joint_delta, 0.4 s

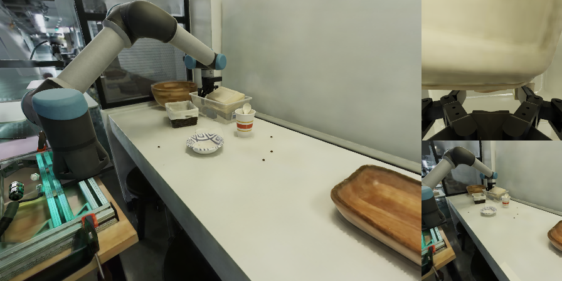R joints -170 -37 62 -115 -91 107, 758 265 52, 0 -2 -100, -99 12 0, 74. Camera -59 -671 395, 59 67 -44, 74 -67 -2

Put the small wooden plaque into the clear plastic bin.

R507469462568500507500
